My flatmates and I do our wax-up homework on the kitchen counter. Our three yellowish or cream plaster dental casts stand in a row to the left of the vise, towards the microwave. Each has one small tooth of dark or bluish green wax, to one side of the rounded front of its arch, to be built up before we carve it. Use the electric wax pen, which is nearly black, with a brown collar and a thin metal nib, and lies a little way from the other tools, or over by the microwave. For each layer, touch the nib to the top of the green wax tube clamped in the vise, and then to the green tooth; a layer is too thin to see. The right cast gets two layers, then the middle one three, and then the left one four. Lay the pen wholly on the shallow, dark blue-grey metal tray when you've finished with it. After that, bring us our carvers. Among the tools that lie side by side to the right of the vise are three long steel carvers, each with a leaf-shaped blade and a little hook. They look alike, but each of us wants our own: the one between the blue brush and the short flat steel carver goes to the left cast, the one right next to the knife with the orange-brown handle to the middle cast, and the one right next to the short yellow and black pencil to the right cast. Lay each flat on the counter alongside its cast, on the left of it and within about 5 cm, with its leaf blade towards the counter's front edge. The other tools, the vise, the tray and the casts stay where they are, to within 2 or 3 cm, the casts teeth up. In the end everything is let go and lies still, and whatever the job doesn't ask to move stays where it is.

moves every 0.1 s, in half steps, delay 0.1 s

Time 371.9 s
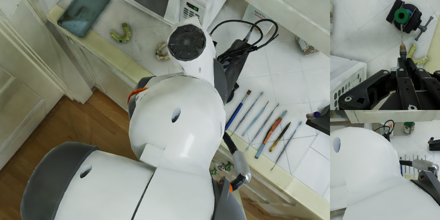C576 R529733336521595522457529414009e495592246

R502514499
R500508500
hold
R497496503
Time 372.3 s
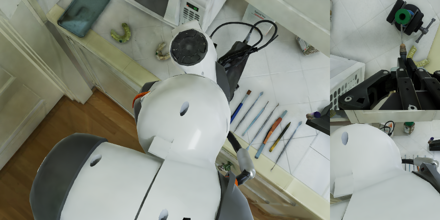C576 R529735336520595523460529413009e496593247

R499494503
R499494503
R499496503
R499496503
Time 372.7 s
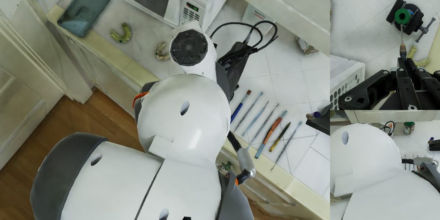C576 R529735336520595523459529414009e496593247

R498496501
hold
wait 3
R500504496
R501512493
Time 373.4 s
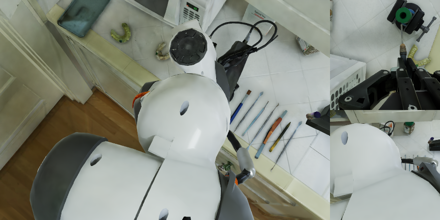C576 R529735337520595523459530414009e496593247

R501520493
R504528494
R502532495
R500532500
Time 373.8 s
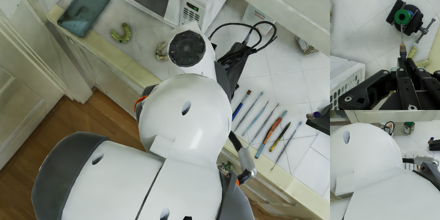C576 R530736336521595523459530414009e496593248

R497526503
R498520505
R499516507
R499512507
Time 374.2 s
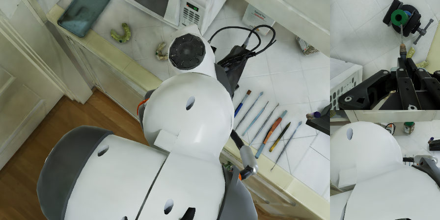C576 R529738335521595522459529414009e497594249

R500512506
R500512506
R500510504
R500506504
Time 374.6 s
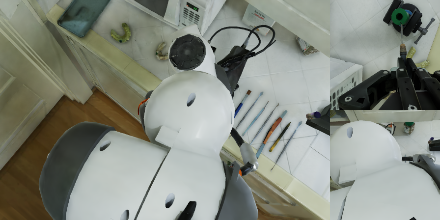C576 R529739336521595523459529414009e497594250

hold
hold
hold
hold
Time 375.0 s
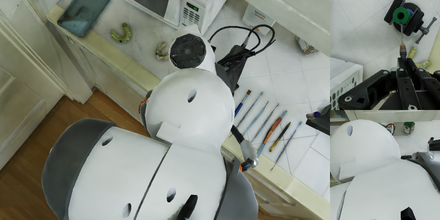C576 R529740336521595523459530414009e497594251

hold
R499500498
R499502498
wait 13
R495488498
R489474500
R465472504
R443470509
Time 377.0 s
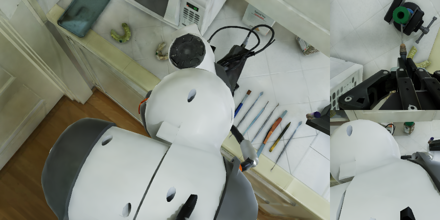C576 R527739337520595524459530414009e496594251

R416488512
R396508511
R387540511496502495491
R391566513495502493491
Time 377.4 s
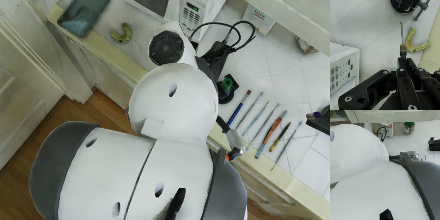C576 R510742339518595524459530414009e493596255

R416580518494504492491
R441582525494504492491
R469574528496504491491
R486564530499504492491
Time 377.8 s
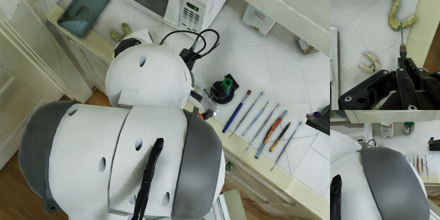C576 R497755339520596521459528413009e489601264

R499548529501502493491
R505536526502502495491
R504522524
R503514523
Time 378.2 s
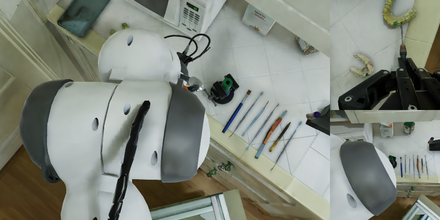C576 R497762340522596520458528413009e487605271

R502504521
R502496521
R501492519
R501490519
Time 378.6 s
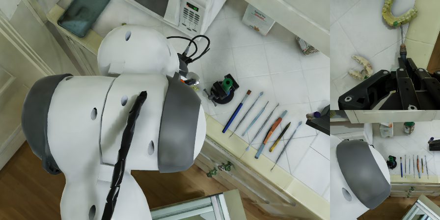C576 R497763340522595520458528414009e486607273

R501490517
R501490517
R502490514
R501492508
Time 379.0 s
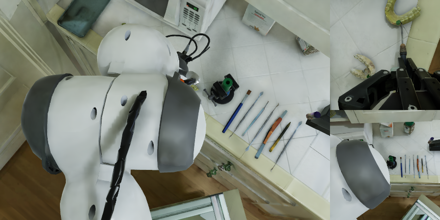C576 R497762342522595521458529414009e486607273

R502496504
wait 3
R499502498
R500506500
R500510500
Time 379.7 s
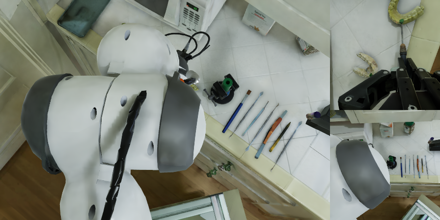C576 R497762342522595521458529414009e486607273

R500514500
R500516500
R499516503
R499514503
